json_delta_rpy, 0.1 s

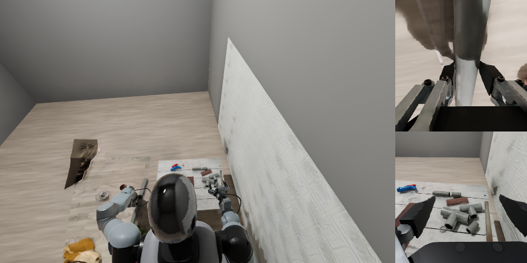R 421 -207 433, 95 15 -27, 15 -99 -1, 92. L 485 450 16, 27 -3 -96, 13 99 0, 34. Camera -123 -64 1553, 68 -2 -74, -4 -100 -1

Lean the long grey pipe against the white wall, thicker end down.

{"left": {"position": {"x": 0.0, "y": 0.4, "z": 0.1}, "rotation": {"roll": 0.0, "pitch": -0.1, "yaw": -0.1}, "grip": 0.00}}
